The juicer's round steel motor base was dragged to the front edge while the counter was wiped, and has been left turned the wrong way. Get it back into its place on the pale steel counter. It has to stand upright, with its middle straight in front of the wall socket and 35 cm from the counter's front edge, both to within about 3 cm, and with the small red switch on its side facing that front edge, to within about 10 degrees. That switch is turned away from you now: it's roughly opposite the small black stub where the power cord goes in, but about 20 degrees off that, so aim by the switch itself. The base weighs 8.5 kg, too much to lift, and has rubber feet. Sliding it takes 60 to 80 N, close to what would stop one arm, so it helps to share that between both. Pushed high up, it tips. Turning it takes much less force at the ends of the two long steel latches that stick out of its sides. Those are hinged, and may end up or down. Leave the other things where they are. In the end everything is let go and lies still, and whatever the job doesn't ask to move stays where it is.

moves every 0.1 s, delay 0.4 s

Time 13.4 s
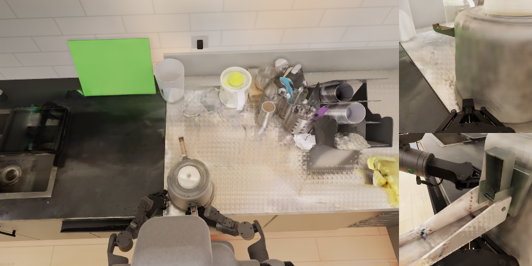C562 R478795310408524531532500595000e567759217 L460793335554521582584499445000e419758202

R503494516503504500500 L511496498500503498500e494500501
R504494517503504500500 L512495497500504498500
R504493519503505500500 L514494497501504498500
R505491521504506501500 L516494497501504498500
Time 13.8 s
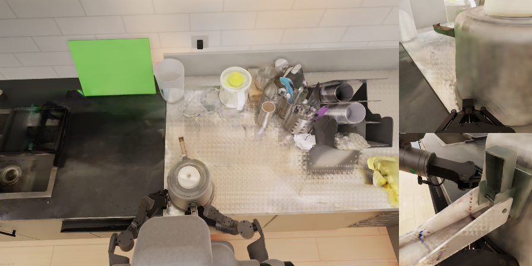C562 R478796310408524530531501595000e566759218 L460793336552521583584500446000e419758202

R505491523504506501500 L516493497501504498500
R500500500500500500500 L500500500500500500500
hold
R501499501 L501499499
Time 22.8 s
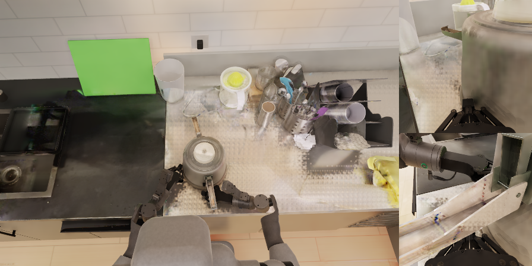C562 R493797333408525529531502595000e572763238 L475792363546520587588500453000e420770229

R499496505 L505500497500500499500
R500497505 L505499499
R501497506501502501500 L504500499500501499500e494500502
R502496507 L505499499e493500503
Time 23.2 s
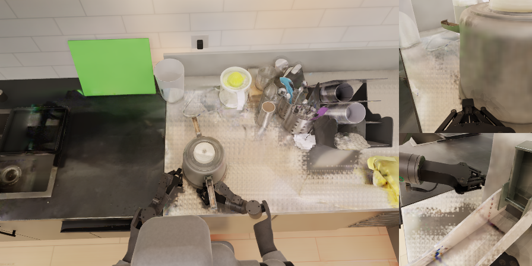C562 R490796336412525540541501591000e568764233 L475794360544522587589501455000e420769226

R502497506 L503499499
R502497506501501500500 L505498499500502499500
R502496506 L507498498
R501497505 L507498498
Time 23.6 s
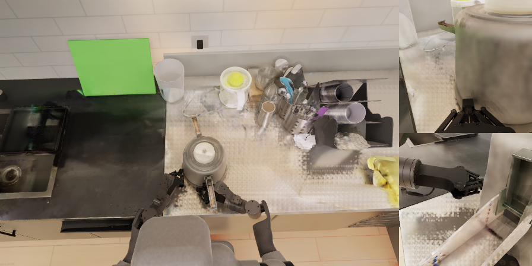C562 R490796337412525541542500591000e567764233 L476793359545521587589500454000e419769226

R501497505 L507498498
R501497505 L507498498
R501497505 L507498498
R501497505 L507498498
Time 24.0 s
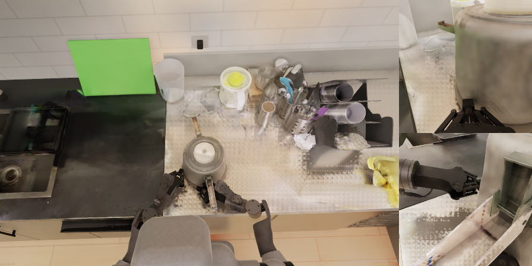C562 R490796337412525541542500591000e567764234 L476793359545521587589500454000e418769226

R501497505 L507498498
R501497505 L507498498
R501497505 L507498498
R503496509502502500500 L510497499
R504494512502503500500 L513496498500503498500
R505493514502504500500 L515495497500504498500
R506492516503504500500 L518494496500505497500
R507491519503505500500 L520493496501505497500
R508490521504505501500 L522492495501506497500
R509488523504506501500 L525491494501506497500
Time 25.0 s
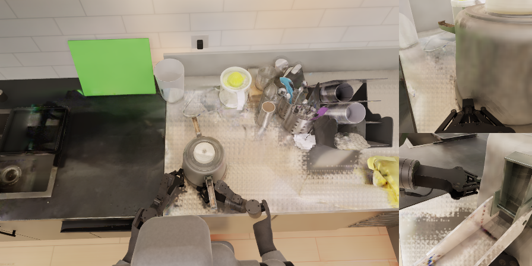C562 R490796337412525541542500591000e567764234 L476793360545522587589500454000e418769227

R510487526504507500500 L527490493501507496500
R511486528504507500500 L529489493501507496500
R512485530505508501500 L532488492501508495500
R513485532505508501500 L533488493501507495500
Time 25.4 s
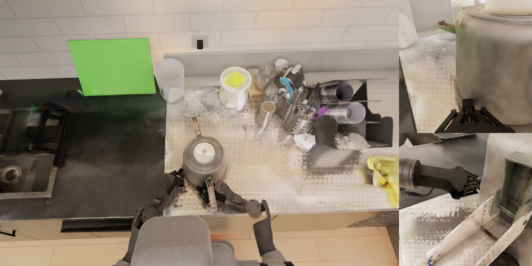C562 R490796337412524541542500591000e567764234 L476793360545522587589499454000e418769227

R514485533505508500500 L534488494501507495500
R516485534505507500500 L535488496501507496500e502502508
R518485535505507500500 L537489497502507496500e502502510
R518485536505507500500 L538489497502507495500
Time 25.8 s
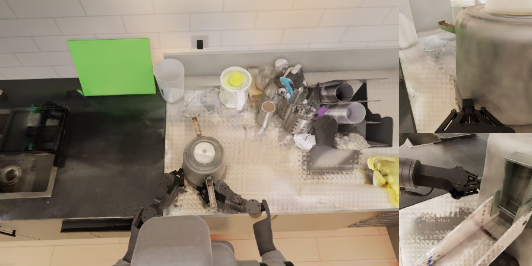C562 R490796338412524541542500591000e567765234 L476793360545522587589499454000e418769228

R518485535505507500500 L538489496501507495500
R518484534505507501500 L541489495500508495500e505503509
R521483543506508501500e499503517 L546489498500508495500e507503513
R521483543506508500500e499502518 L541489499501507496500
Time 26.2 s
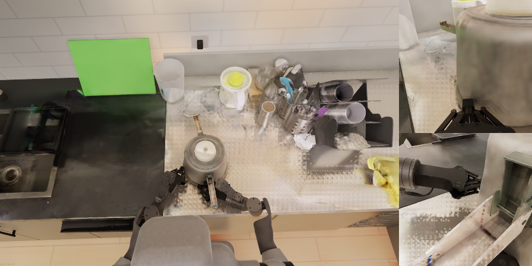C562 R492796340412525541542500591000e567765236 L478793362544521587589500455000e418770229

R520484541505508500500e499502517 L558487499501510494500e510505517
R528476564508512500500e497504525 L541488496501508495500
R517480539506507500500 L562485497501511493500e507504518
R500500500500500500500 L500500500500500500500
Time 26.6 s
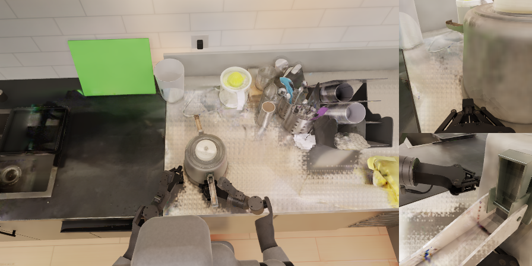C562 R492797338411525538540502592000e568765237 L476793363542522588590500457000e418770229

R500500500500500500500 L500500500500500500500
R501494511502503500500 L493501500
R500495507 L490503500
R498499500 L498500500
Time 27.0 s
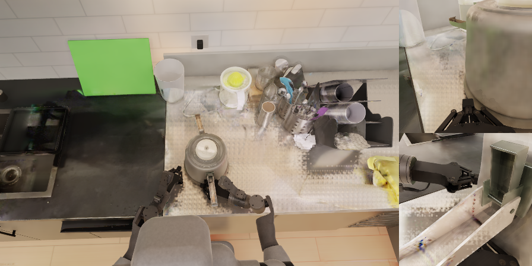C562 R493798338411526537539502592000e568765238 L475794363541522588591500457000e418770229

L498500500
L498500500
L498501500
L498501500
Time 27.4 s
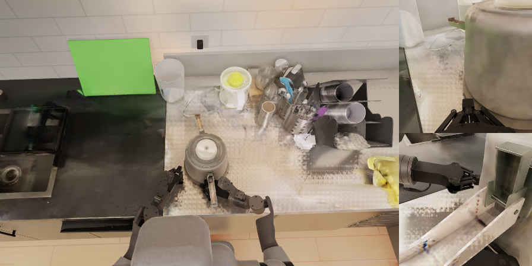C562 R494797341412526540541500591000e568765237 L474794363541522589591501458000e419770229

hold
hold
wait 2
R498499499500501501500 L489499509502493499500
R496499497501503501500 L478497519503485497500
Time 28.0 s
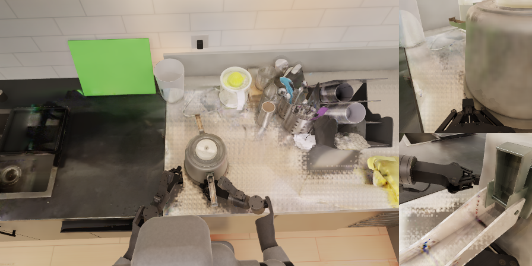C562 R493796341412525540542500591000e567765236 L473794364539522590592501460000e421770230

R494500496501504501500 L480498526503482498500
R493500496500503501500 L486498530503483499500
R495500498 L496498519502491499500e505503519
R496500500499501500500 L499499517502493499500e498502520
R496500501 L500501519502492501500
R495499500500501500500 L502500520501492500500
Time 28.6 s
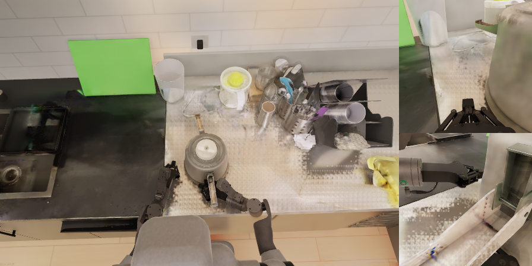C562 R491796340414524545546500589000e565765234 L465794373517518597598500482000e426771233

R496499500 L502499516501494500500
R498500500 L502499511501496500500e493500518
R500499502500501500500 L506498505e485500514
R502498504 L510496502501503501500
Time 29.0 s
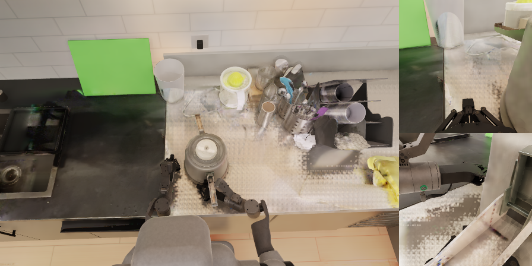C562 R490796341414524546547500588000e564765234 L464795380507516598600500493000e429772240

R502498504 L509497501
R502497505501501500500 L506498501
R503497505501502500500 L508497500500502499500e491499506
R503497504 L508498500e488499507
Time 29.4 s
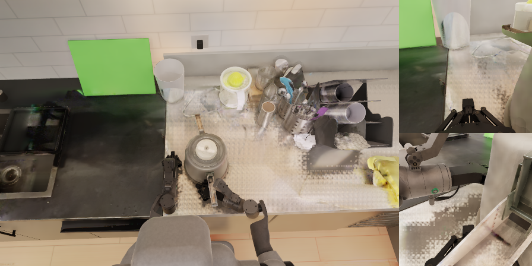C562 R489796341415525546548501588000e564765233 L465794382504516599600500496000e428772245

R503497506 L507496501
R504496508501502500500 L509497500501502499500
R504496508 L507498500
R504496507 L505499500
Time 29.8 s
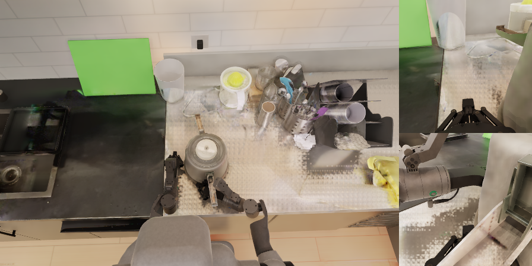C562 R490796342415524547549500587000e564766234 L467794382506516599600499494000e426772246

R504496507 L503499500e495499504
R504496508 L503499500e495499504
R504496508 L502498501
R504496507
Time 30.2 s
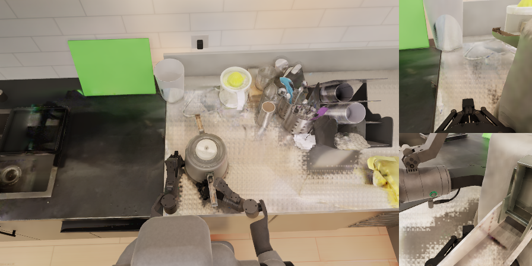C562 R490796342415524547549500587000e564766234 L469794382507516599600498493000e425772247

R504496507
R504496508
R504496508
R504496507
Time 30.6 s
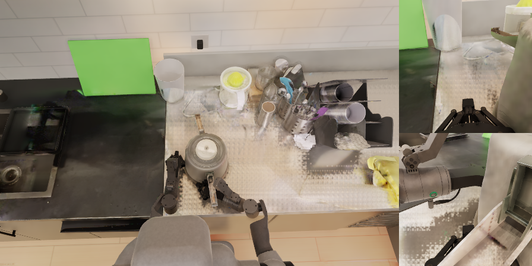C562 R490796342415525547549500587000e564766234 L469793382508515599600499493000e424772248

R504496507
R504496508
R504494511502503500500 L503500501
R504492512502503500500 L506499500500501500500
R505491514503504501500 L509498500500502499500
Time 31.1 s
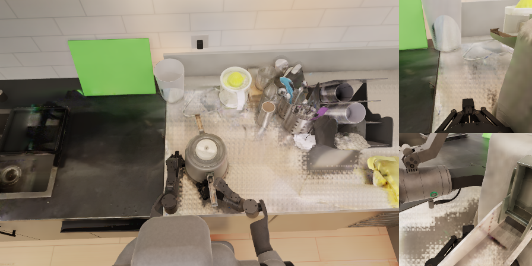C562 R490796342415525547549500587000e563766234 L469793382507515599600499493000e424772248

R506490516503504501500 L512497499500503499500
R507489518503504500500 L515496498500504498500e494499505
R508488519504505500500 L518496498501504498500e493499506
R509487521504505500500 L520494498501504499500
R509486523505506501500 L523494497501505498500
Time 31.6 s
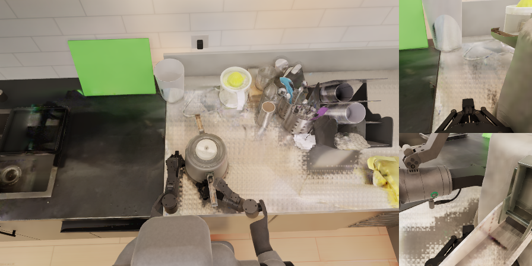C562 R489796342415524547549500587000e563766233 L469794382507516599600499493000e424772249

R510485525505506501500 L526494497501506497500
R511484527505507501500 L529493496501507497500
R512483528505507501500 L532492496501507497500
R513482530506507501500 L535492496501508497500
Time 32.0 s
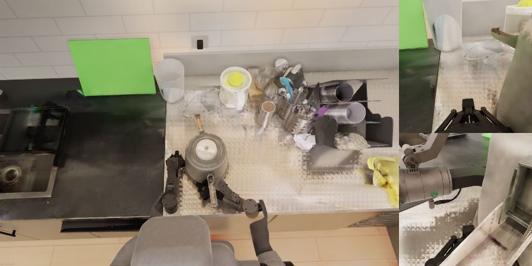C562 R489796342415525547549500587000e563766233 L469794382507516599600498493000e422772250

R514482531506507500500 L536492497501508497500e500499508
R516482532505507500500 L537492498501507497500e500499510
R517482533505507501500 L538491499501507497500
R518482534506506501500 L539492499501507497500
R518483534506506500500 L539492500501507497500
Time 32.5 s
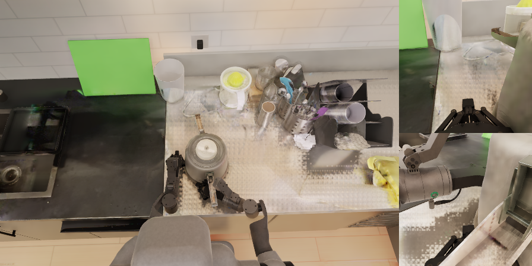C562 R490796342416525548549500587000e563766234 L469794383507516598600498493000e422771251

R519483535506506500500 L540492500501507497500
R520483535505506500500 L540492500501507497500
R520483534505506500500 L540492499501507497500e505499511
R519483534505506500500 L540493499501507497500e503498512
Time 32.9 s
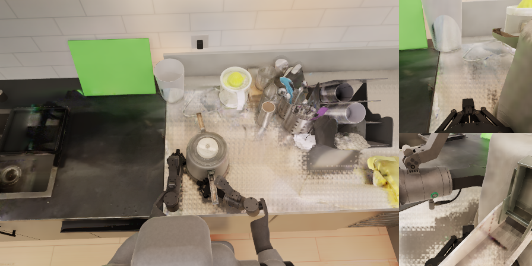C562 R491795344415524547549500587000e563766236 L471793385506515599600498494000e422771254

R519483534506507500500 L541492499501508497500
R519483533506507501500 L540493499501508497500
R519483533505506501500 L540493499501507497500
R519483533505506500500 L541493499501507497500
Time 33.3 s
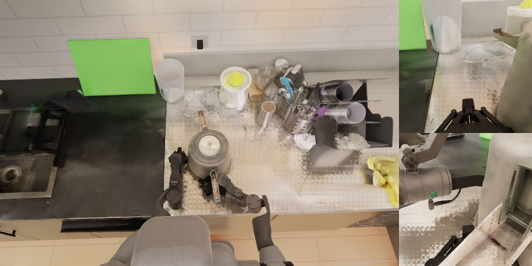C562 R493795347415525547548500588000e564766238 L473793387505515599600498495000e423771257

R519483533505506500500 L541492499501507497500e506498512
R519483533505506500500 L541492499501507497500e505497513
R519483533505506500500 L541492500501508498500
R519482532505506500500 L541492500501508498500
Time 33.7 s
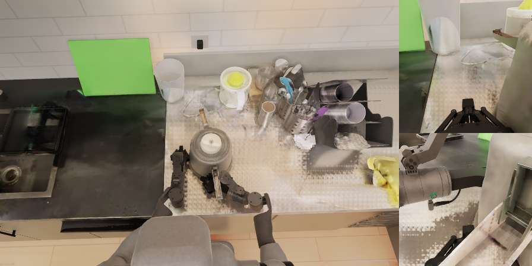C562 R495795350415524547548500588000e565766241 L474793389504515599600498497000e424770260

R519482533505506500500 L542492499501507497500
R519482533506506501500 L542491499501507497500
R519482532506506501500 L542491499501508497500e506497512
R518482532505506501500 L542491499501508497500e504496514
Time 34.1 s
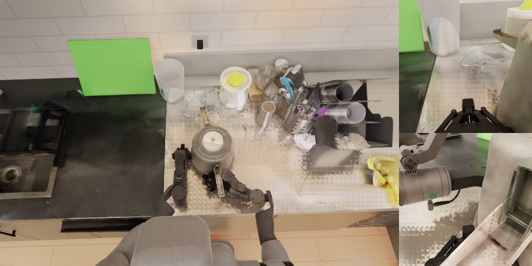C562 R497795352415525546547500588000e566766243 L476793391503515599600498497000e425769264

R517482531505506500500 L541490499502508498500
R516482530505506500500 L541491499502507498500
R517482531505506501500 L541491500501507497500
R517482531505505501500 L542491500501508497500
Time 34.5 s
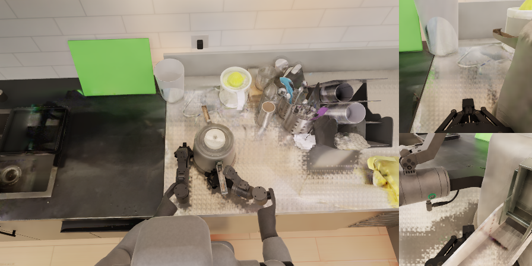C562 R500795355415524546548500588000e566766246 L478793393502515599600498498000e427768267

R517482531505505501500 L542490500501508497500e507495513
R518482531505506500500 L543490500501507497500e507494514
R517482531505506500500 L543488500502508498500
R517482531505506501500 L543489499502508498500
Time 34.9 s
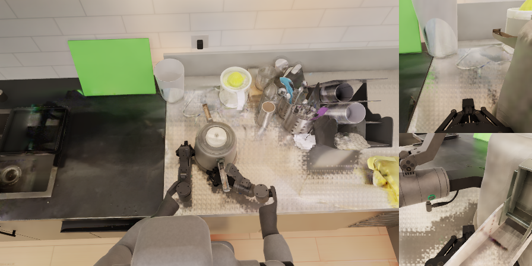C562 R502795357414524546547500588000e567766248 L480793396501515599600498499000e428767270

R517482530505506501500 L543489499502508497500
R517482531505506501500 L544489500501508497500
R518482531505506500500 L544488500501508497500e510494513
R518482532505506500500 L545488500502508497500e509493514
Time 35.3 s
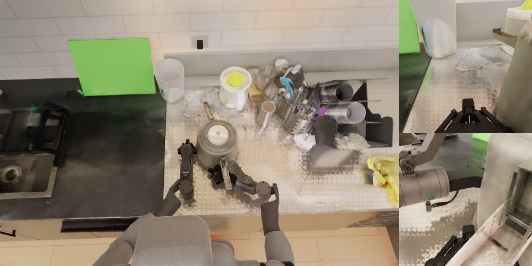C562 R504795359414524545547500588000e567766251 L481793398500515599600498500000e429766274

R517482531505505501500 L545486500503508498500
R512485523504504501500 L534490498501506498500
R508489516503503501500 L526493497501505498500
R506489513503503500500 L524493495501505498500
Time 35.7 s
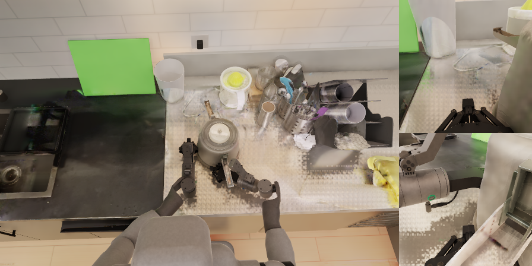C562 R506795362414524545546499589000e568765253 L483793400499515599600498501000e430765276

R504491509502503500500 L519495495501504498500e497497505
R502493506 L515496495501504499500e495497505
R502494505502502501500 L513496497501504500500
R501496503501500501500 L510498498500502500500
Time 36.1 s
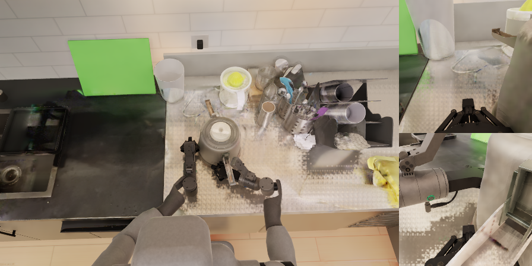C562 R507795363414524545546500589000e568765254 L484793400499515599600498502000e430763278

R501496503 L509498498
R501497502 L507498499
R500499500500500500500 L505499499
R499500498 L502500499500501500500e496497505
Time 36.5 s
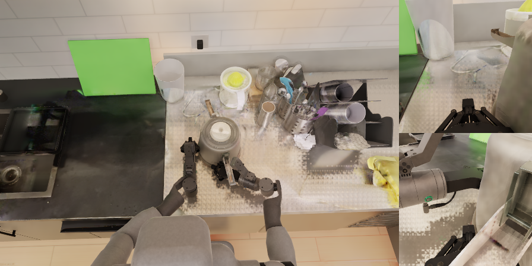C562 R507795363414524545547499588000e568765254 L484793400499515599600498501000e429763279

R499500498500499500500 L501500499e496496506
R500501498 L502499500
hold
hold
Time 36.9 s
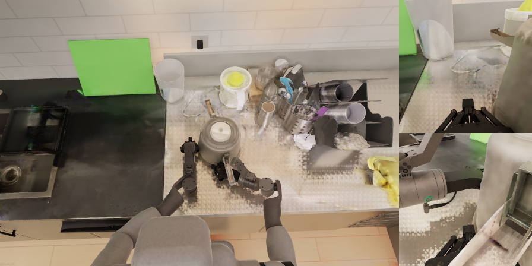C562 R506795363414524545547499588000e568765254 L484793399500515599600498500000e429763280

hold
R500500500 L500500500
hold
hold
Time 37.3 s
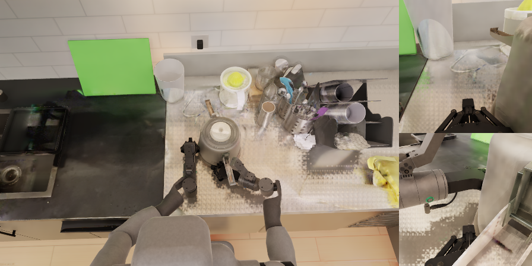C562 R506795362414524545546499589000e569765253 L484793399501515599600498499000e424762280

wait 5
R507500493 L487496495499502500500
R513500486 L473491490498503501500
R514501486 L471492491499502501500
R515501488 L474491489499503501500
R518500488 L472491485499504501500
R517501490 L473491488499503500500
R518501492 L476492486499503500500
R521499493500499500500 L473490482499503501500
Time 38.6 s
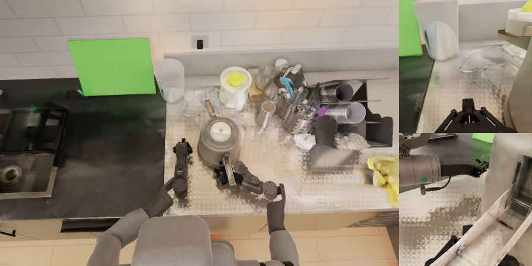C562 R512794356413523544545499589000e572764249 L473789395506517598600500494000e412762276

R519500495e517491499 L475493484
R520500496500499500500e519490501 L477492483500502500500e476494478
R522501494499497499500 L475492480499504500500e473491474
R519501495 L476494482
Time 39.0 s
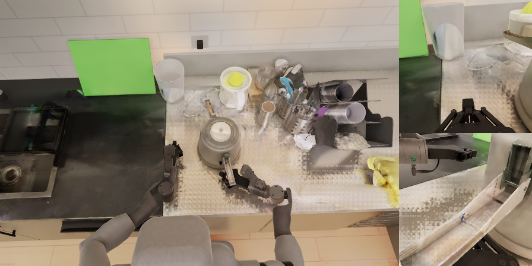C562 R519794353413523544545499589000e576762246 L462786389510518598600500490000e399759269

R519497498500498500500 L477493481499502500500
R521496497500497501500e518488506 L477492477499503500500
R520497499e520486507 L478493481
R517497496500496499500 L480493479500502500500
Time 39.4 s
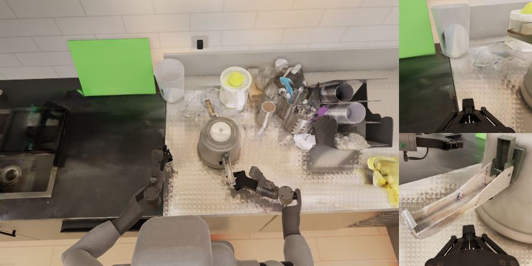C562 R525794351412524541542500591000e581759247 L454783383513519597599500487000e389756262

R515493493500494500500 L479493475499503500500
R514491496500495500500 L480494478
R507486497500497500500e519483505 L482494477500501501500
R502480497500497501500e522480503 L481494473500502500500
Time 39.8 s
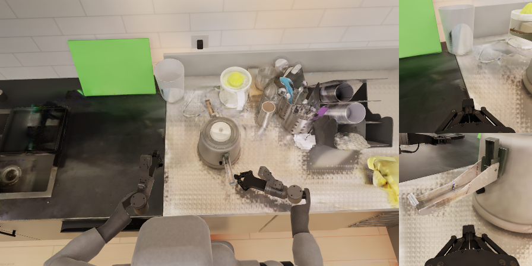C562 R533791348409522535536500593000e588754249 L444780374518520596598499482000e378748254

R500485494500496499500 L483496477
R498484495500497500500 L484495476499502501500
R497479496501497501500 L483494471
R498482497e515483503 L485496475e488471485
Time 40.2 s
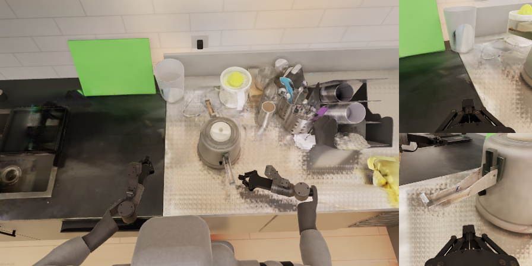C562 R536785347407522531531501595000e593750250 L436777364520520596598499480000e370737247

R493492497e514484503 L493500487e495488491
R487502494 L498500496
R485501494499498500500
R489501495
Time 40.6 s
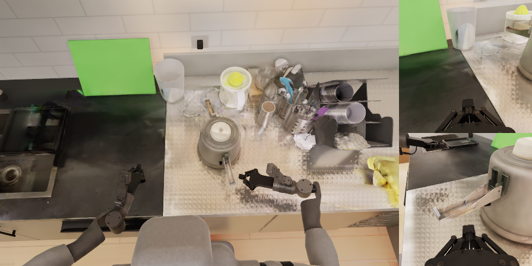C562 R534778346406520528529500596000e597746250 L430775355521521595598500478000e364728243

R491500496500499501500e504494503
R492500495500499502500e505493503
R489500491499497501500
R485500489499497501500
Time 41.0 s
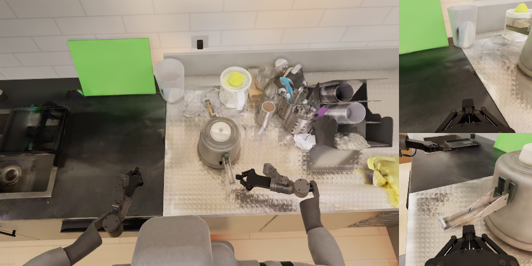C562 R530778344406521526527500596000e600743250 L430775355521522595598500478000e363726242

R480499487
R475499485499499502500
R500500500500500500500
R500500500500500500500
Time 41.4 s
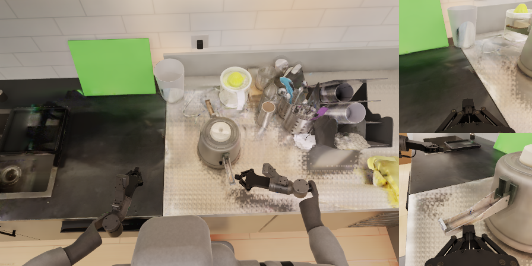C562 R529778344406521527528500596000e601741251 L430775355521521595598500478000e363726242

R497500500
hold
hold
hold
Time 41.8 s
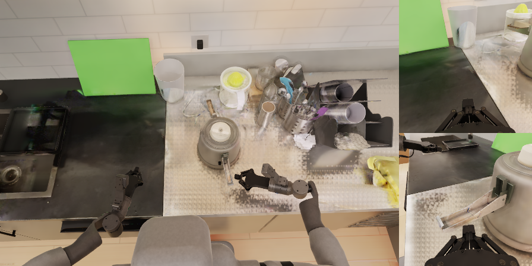C562 R529778345406521529529500596000e601741250 L430775355521521595598500478000e363726242

hold
R495500497
R493501494
R492501492499499501500
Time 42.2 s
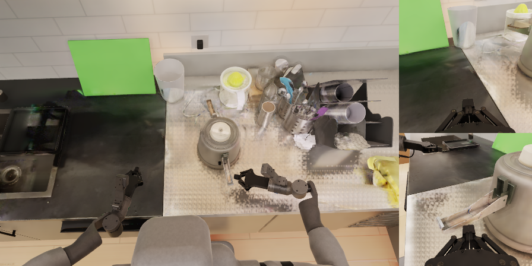C562 R529778345406521529529500596000e601741250 L430775355521521595598500478000e363726242

R492501492499498501500
R489500490499497501500
R487500487499496502500
R485499486499496502500
R482499484499496502500e502497500
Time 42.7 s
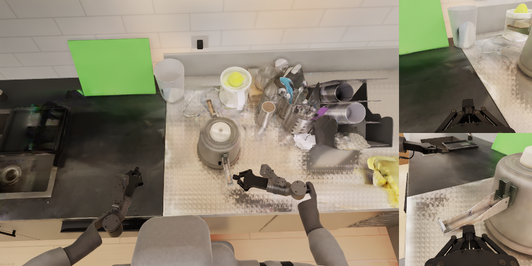C562 R528778344407520529530500595000e601741249 L430775355521521595598500478000e363726242

R479499483499496502500e503497499
R481500485499498501500
R479500486500499501500
R475498485500499502500
R466498484500501501500e497504490
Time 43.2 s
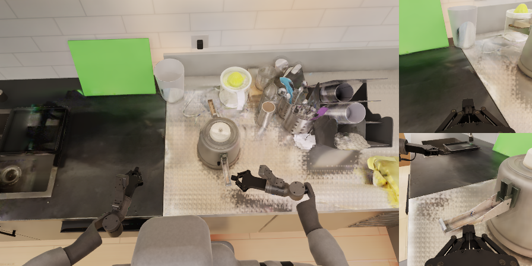C562 R525777343406519529529500596000e602740249 L430775355521521595598500478000e363726242

R466498482499501502500
R453498478499502502500e494508486
R460498478498500503500
R469500484499500501500e494508492
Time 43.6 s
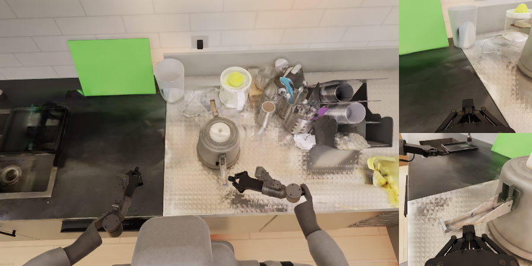C562 R523777343408520533533499594000e602740247 L430775355521521595598500478000e363726242

R464500484499501501500e491511491
R471498483498499503500
R500500500500500500500
R500500500500500500500
